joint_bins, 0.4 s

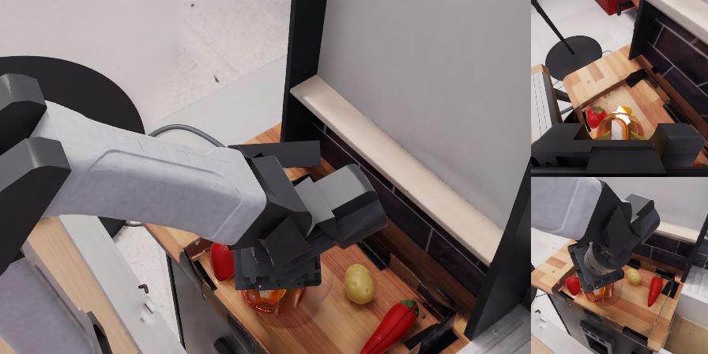R joints -13 80 42 -36 -37 -65, 257 12 32, 34 54 -77, 84 -54 -1, 39. Camera -57 -381 784, 40 52 -76, 79 -61 0

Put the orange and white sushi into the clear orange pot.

121 114 162 74 126 119 135
